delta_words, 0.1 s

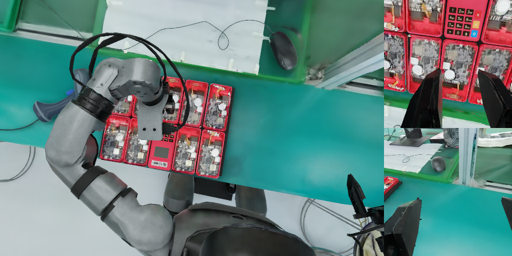R 367 542 -65, -19 27 94, 98 6 18, 80. L -76 599 80, 8 98 -20, -99 9 4, 34. Camera 724, -1 100 6, 100 1 0

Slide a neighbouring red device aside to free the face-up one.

L left 2 down 5 near 9 tipnear 1 cw 7 tipleft 6 close 1
